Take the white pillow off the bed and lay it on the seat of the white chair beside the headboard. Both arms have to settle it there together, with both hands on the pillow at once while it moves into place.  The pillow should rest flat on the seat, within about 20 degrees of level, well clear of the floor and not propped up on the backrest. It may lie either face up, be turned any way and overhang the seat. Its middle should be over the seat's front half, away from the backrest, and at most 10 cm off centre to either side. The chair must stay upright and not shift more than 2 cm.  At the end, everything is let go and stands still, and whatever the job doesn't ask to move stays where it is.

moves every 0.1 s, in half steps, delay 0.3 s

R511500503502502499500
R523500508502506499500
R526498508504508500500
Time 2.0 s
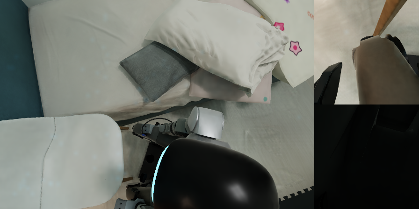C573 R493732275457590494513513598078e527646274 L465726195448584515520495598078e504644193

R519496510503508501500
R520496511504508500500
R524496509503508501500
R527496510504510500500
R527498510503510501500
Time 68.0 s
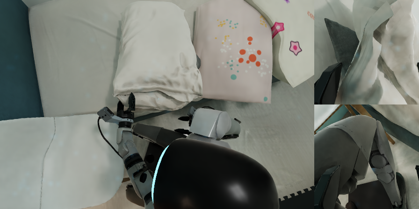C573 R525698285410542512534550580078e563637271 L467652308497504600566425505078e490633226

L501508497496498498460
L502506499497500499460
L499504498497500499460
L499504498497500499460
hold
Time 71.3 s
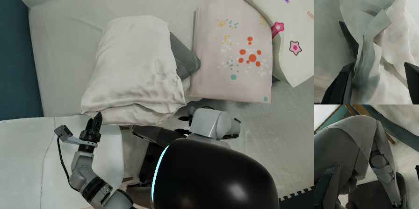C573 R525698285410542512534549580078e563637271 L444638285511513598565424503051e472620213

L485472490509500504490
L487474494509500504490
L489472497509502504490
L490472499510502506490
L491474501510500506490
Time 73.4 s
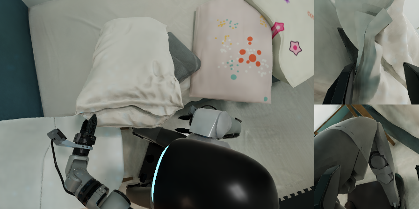C573 R526696286409541511532548582078e563636272 L441635283511509599566425499049e471618213

R508476526508496507500
R506474527508496507500
R507474528508496507500
R507474528508496507500
R507474528508496507500
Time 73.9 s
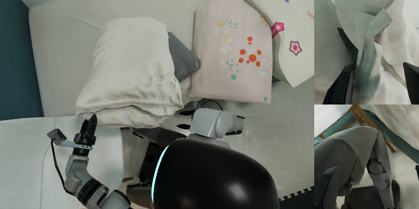C573 R527691290407536508525546585078e565634275 L441635283511509599566425499049e471618213

R504480523507498505500
R503478521507498505500
R503474521506498506500
R504470523507498508500
R502470524507498508500
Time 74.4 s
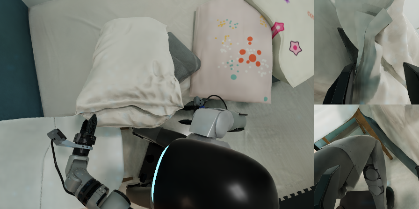C573 R528686295405532505519542589078e567632277 L441635283511509599566425499049e471618213

R502470524507498508500
R502468524507498508500
R502468524507498508500
R501472522506498506500
R501472522507498508500
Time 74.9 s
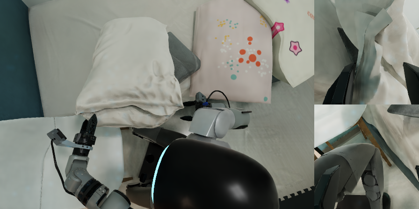C573 R529680298404527503514538591078e569629279 L441635283511509599566425499049e471618213

R501470522507498508500
R501468525507498508500
R501466525507498508500
R501466525507498508500
R501466525507498508500
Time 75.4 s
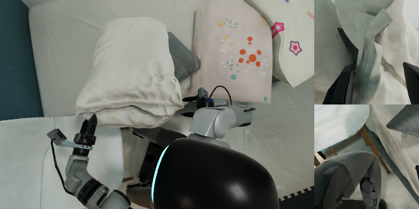C573 R529674302403523501509535593078e570626281 L441635283511509599566425499049e471618213

R501466525507498508500
R500470523507498508500
R488476519506498506500
R477482513506500506500
R470484508506498506500
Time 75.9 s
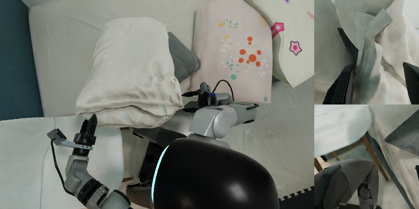C573 R529668306402518498504531595078e572623284 L441635283511509599566425499049e471618213

R467486503505496504500
R467486503505496504500
R466490501503496505500
R466492501503498505500
R463492500503498505500
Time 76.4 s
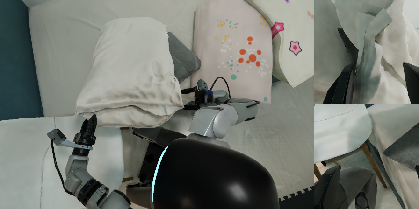C573 R524664307401514497501528596078e572622286 L441635283511509599566425499049e471618213

R462492499503498505500
R462492499505496504500
R474494499
R472492500
R469490502502498503500
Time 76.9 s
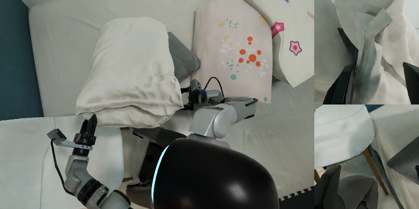C573 R517664307401512496499528596078e571622287 L441635283511509599566425499048e471618213

R465486499503496505500
R468488500
R475490501
R478488501 L500500500499500498490
R479484503 L500500500498500497490
